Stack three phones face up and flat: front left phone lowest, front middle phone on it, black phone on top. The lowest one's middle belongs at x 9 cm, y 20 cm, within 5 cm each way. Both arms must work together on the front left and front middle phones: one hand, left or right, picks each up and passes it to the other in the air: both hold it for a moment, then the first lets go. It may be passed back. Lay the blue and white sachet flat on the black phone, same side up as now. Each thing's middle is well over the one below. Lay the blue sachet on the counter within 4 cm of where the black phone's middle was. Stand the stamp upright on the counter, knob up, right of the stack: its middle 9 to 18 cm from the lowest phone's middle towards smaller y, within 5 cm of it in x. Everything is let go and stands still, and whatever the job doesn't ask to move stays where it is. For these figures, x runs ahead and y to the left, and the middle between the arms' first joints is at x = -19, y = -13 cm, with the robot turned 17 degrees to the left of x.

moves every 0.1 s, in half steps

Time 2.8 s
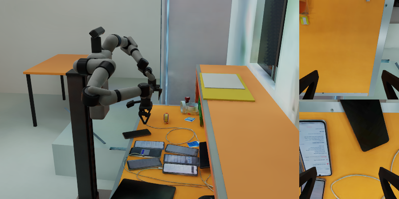C520 R495683650500600505510495599089e429626594 L505683736500600499401500511089e458595797

L500502498e500500500
L505504487496506500500e504502498
L506508481492512505500e508502495
L509510471491516507500e513502493
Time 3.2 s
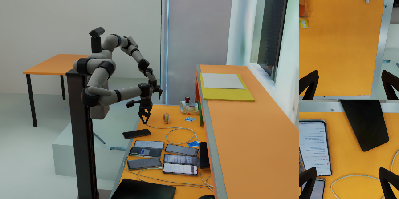C520 R495683650500600505510495599089e429626594 L505684735499600498401499514089e458595797

L506512463489520509500e517502488
L503514455485526510500e521502486
L505512455483528512500e521502486
L505508453483530512500e524502481
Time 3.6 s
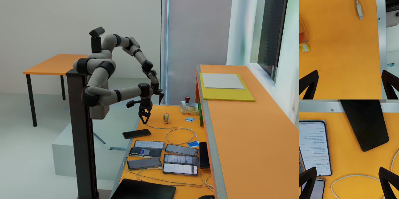C520 R495683650500600505510495599089e429626594 L506687728490599489405494529089e462595794

L505506453483532512500e528500479
L503502451481534512500e528498477
L503498453481536512500e529498475
L502492458483536512500e527496473
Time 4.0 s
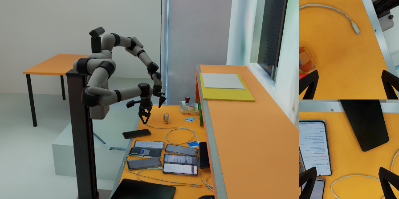C520 R495683650500600505510495599089e429626594 L506688719476595480416490554089e467595790

L500488462483536510500e527494473
L502484466481534508500e525492473
L503482472483534508500e523492473
L501480476485532506500e523494473
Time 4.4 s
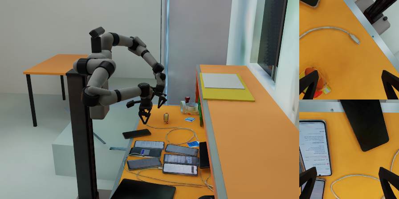C520 R495683650500600505510495599089e429626594 L506685714465590476432493573089e472594785

L502478478487530505500e521492474
L500480482488526505500e520492476
L503482486490524503500e516494478
L501484488490520501500e512494483
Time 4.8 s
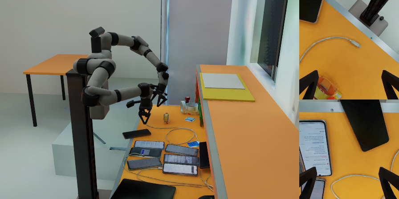C520 R495683650500600505510495599089e429626594 L506682712459588476444497583089e475592781

L501486492492514501500e509496487
L501490494496508500500e505498491
L499494494e504500496
L499498494
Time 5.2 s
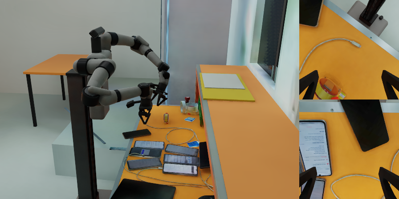C520 R495683650500600505510495599089e429626594 L507680711457587476449499586089e476592779

L499498494
L499498494
L500498496
L500498496
hold
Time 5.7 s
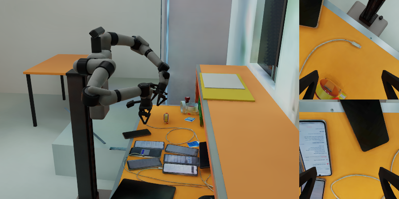C520 R495683650500600505510495599089e429626594 L507680711457587476450499586089e476592779

hold
R500500502e502498500
R504502504502502500500e504496500
R509506507504504502500e508490499
R515508508504506500500e514484501
R519508508504506500500e516478500
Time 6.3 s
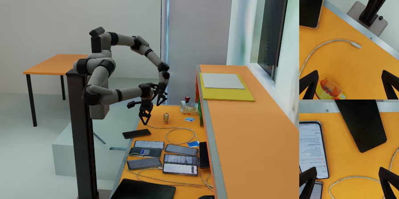C520 R495685651499600507512493599089e431625594 L507680711457587476450499587089e476592779

R521508510504506498500e518472500
R523512508504508498500e520466502
R523514506504508496500e520462502
R522518500501508494500e518458502
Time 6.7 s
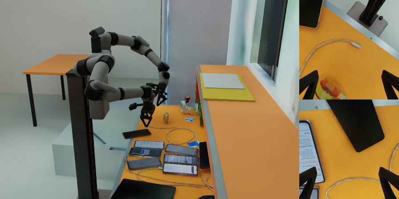C520 R498689653499599511516490598089e434619595 L506680711456587476450499587089e476592779

R520518496501506494500e517454504
R515522488499506492500e515452506
R516522478497506490500e511450507
R509522471495502488500e509448507
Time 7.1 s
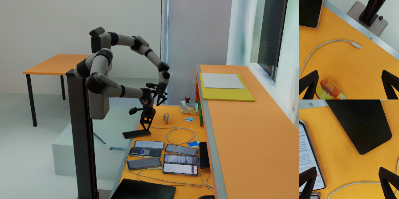C520 R498696652503599511520489597089e437609596 L507680711456587476450499587089e476592779

R506522461493500487500e505448510
R502520458493498487500e501448510
R499518450491498487500e499450510
R496514444491496487500e495452511
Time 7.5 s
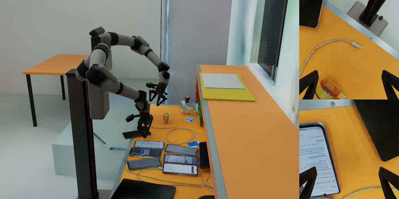C520 R495702643509599506518493598089e437599598 L507680711457587476450499587089e476592779

R494510444491494489500e493456511
R492506443491492489500e491462509
R491502449493492489500e489466509
R489500455493492491500e489470507
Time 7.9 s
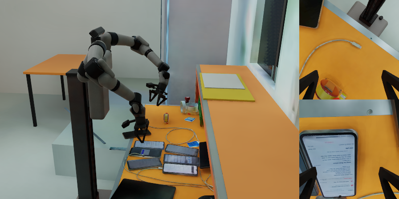C520 R491705633515599502512497599089e435592600 L507680711457587476450499587089e476592779

R492500459493494493500e493476507
R499498468495496494500e494482505
R502496480e496490502
R505496493e498494502
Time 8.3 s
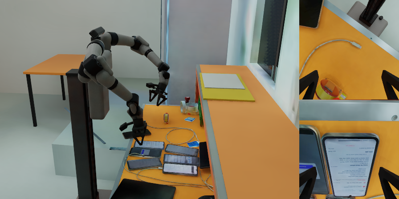C520 R490705628517599499510499599089e434589600 L507680711457587476450499587089e476592779

R502498498
hold
hold
hold
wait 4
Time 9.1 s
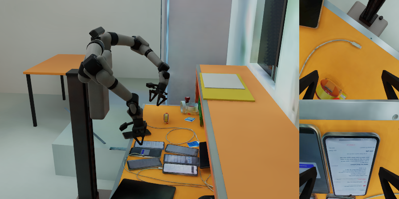C520 R490705627517598499510499600089e434589601 L507680711457587476450499587089e476592779

R502508500500498500460
R502518500500496500460
R500524500500498500460
R496524504500498502477
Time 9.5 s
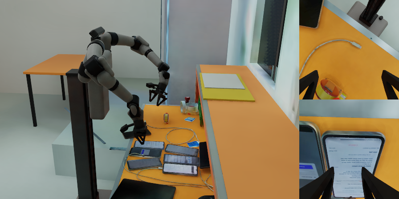C520 R491707627518598499508500600039e435590601 L507680711457587476450499587089e476592779

R496516504500498502493
R498506504
R494502501
R492506501
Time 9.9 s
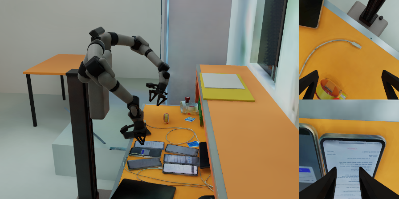C520 R491708627518598499507500600032e436591601 L507680711457587476450499587089e476592779

R488508505
R483510510
R481508514
R486508518
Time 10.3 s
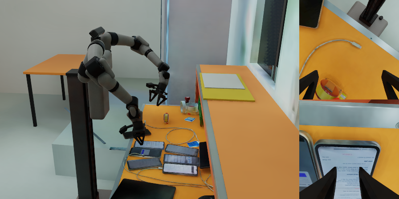C520 R490709629518598499507499600032e436592601 L507680711457587476450499587089e476592779

R489510513
R491510509
R487510509
R485510512
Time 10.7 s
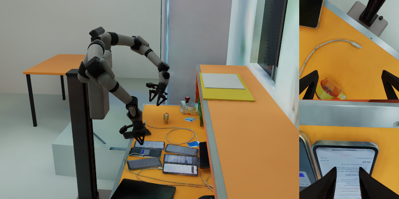C520 R490710630519598499508500600032e436592601 L507680711457587476450499587089e476592779

R483510514
R480510516
R480510516
R481510512
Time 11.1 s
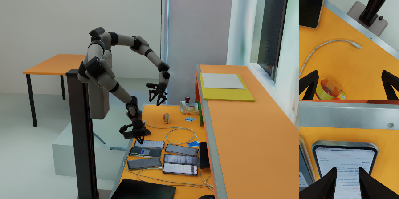C520 R490709631520598499507500600032e436592601 L507680711457587476450499587089e476592779

R483510508
R483512508
R483512506
R500500500500500500500
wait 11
R498494500
R498486500
R493478495500504502540
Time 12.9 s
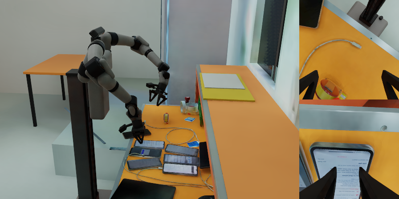C520 R489709633519598500507499600038e436592600 L507680711457587476450499587089e476592779

R486474485500510504540
R493486487498508502540
R499500492498502500526
R502504496498500498514
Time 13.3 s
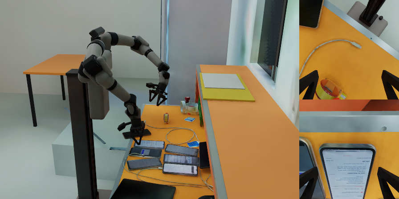C520 R487707631518598499511499599085e434590600 L507680711457587476450499587089e476592779

R502504500500500498505
R500508498
R502506498
R504504498
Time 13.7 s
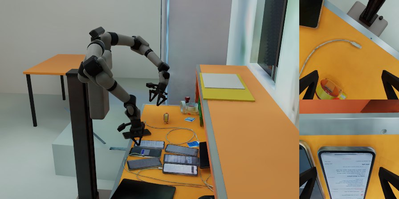C520 R487708631517598499512499599089e434591600 L507680711457587476450499587089e476592779

R504500498
R504500498
R504498498
R504498498
R504498498
R504500498
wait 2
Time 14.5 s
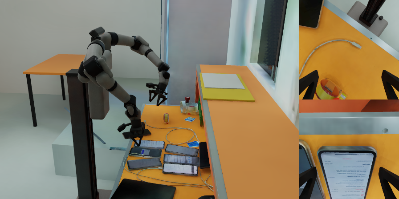C520 R487708631518598498512499599089e434591600 L507680711457587476450499587089e476592779

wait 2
R500502498
R500508498
R500510500
R498510502
R496510502
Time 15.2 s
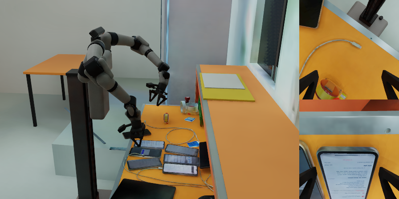C520 R488709631518598498512499599089e435591600 L507680711457587476450499587089e476592779

R496512500
R496514500
R496512500
R496506502
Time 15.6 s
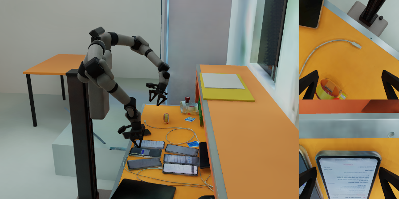C520 R487711631518598498512500599089e436592600 L507680711457587476450499587089e476592779

hold
hold
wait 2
R498502500500500502460
R498502500500500502460
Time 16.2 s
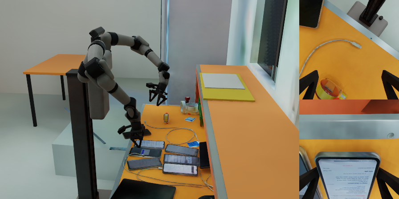C520 R487711631518598498512499599081e436593600 L507680711457587476450499587089e476592779

R500500500500500500460
R500500500500500500460
R500500500500500500460
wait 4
R500490500
R498480500
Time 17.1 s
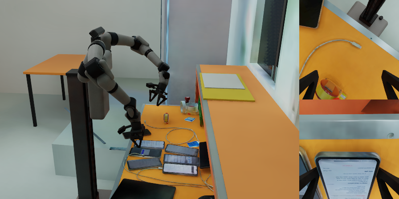C520 R487711631518598499511499599081e435592600 L507680711457587476450499587089e476592779

R496452498
R500426496
R507444493
R511474491
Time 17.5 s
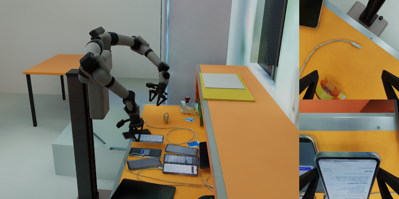C520 R486702631518598499511499599081e430587600 L507680711457587476450499587089e476592779

R504494496
R502496498
R504496498
R504496496
R502496498
R504496500
R504498498
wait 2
R508496515500496500490e508502501
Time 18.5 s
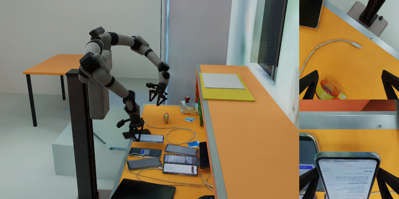C520 R486702631518598498511500599081e432587601 L507680711457587476450499587089e476592779

R524492560502486500490e533508507
R543482620504472500490e566516515
R551468680506458499490e594520528
R540456709504450500490e609520543
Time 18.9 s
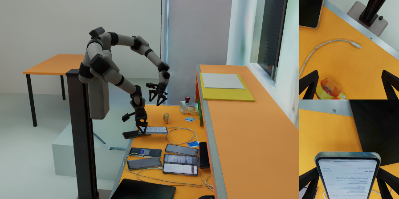C520 R493698654517599502492499600081e443589605 L507680711457587476450499587089e476592779

R515448718504444500490e611518557
R488446706502444498490e604514567
R471448678500448498490e588508569
R464458637498458498490e567504561
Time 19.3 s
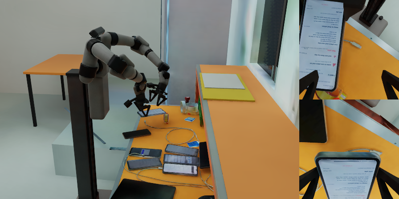C520 R490688692515598508458499591081e461592616 L507680711457587476450499587089e476592779

R475472583500474498490e541502542
R488488535500488498490e516500518
R499496508
hold
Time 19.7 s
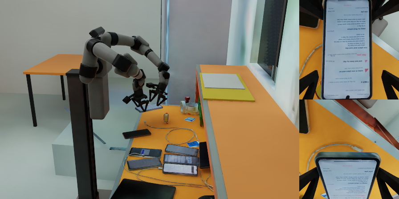C520 R488685699515598509451500587081e466592620 L507680711457587476450499587089e476592779

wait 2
L502504498
L504508496500502500500
L503508494
L501508492
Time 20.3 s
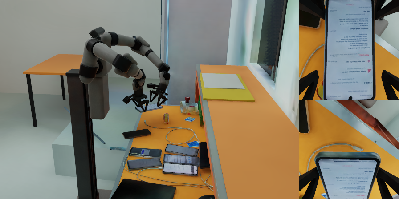C520 R488685699516598509451500587081e466592620 L507681710456587476450499587089e477592778

L502506496
L502504500
L502508502
L502512504
